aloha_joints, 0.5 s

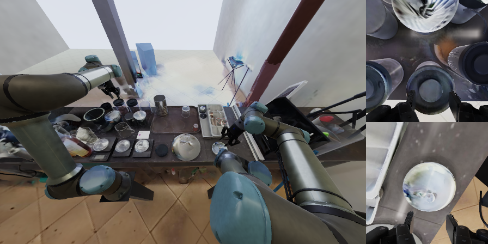R joints 57 -127 143 -90 -78 -144, 225 -305 121, -12 31 -94, -94 -34 0, 49. L joints 94 -64 78 -105 -91 5, 654 568 185, 0 0 -100, 0 100 0, 51. Camera -115 -1 755, 64 -3 -77, -3 -100 2
[1.649, -1.112, 1.361, -1.829, -1.583, 0.094, 0.58, 0.998, -2.214, 2.491, -1.577, -1.363, -2.510, 0.56]

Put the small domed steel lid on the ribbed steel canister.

[1.649, -1.112, 1.361, -1.829, -1.583, 0.094, 0.58, 0.991, -2.109, 2.632, -1.821, -1.365, -2.516, 0.55]
